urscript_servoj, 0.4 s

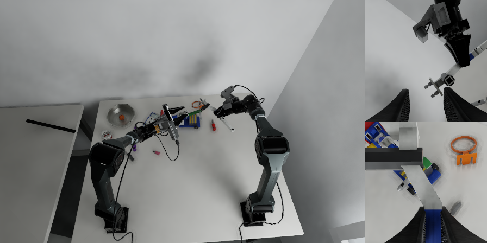R joints -3 111 -84 46 55 -65, 463 -192 156, 36 53 -77, 67 -72 -19, 16. L joints -22 109 -59 49 -59 21, 412 -6 238, 49 -87 2, -52 -31 -80, 37. Camera -187 15 1029, 57 -2 -82, -4 -100 -1
servoj([-0.0535, 1.9431, -1.4736, 0.8049, 0.9673, -1.1292]) # right
rq_move(212) # right
servoj([-0.3857, 1.9079, -1.0230, 0.8488, -1.0270, 0.3682]) # left
rq_move(153) # left

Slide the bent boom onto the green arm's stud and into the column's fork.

servoj([-0.0215, 1.8273, -1.3483, 1.1567, 1.0632, -1.5788]) # right
rq_move(255) # right
servoj([-0.3144, 1.8542, -1.0603, 1.0938, -1.1183, 0.5810]) # left
rq_move(152) # left
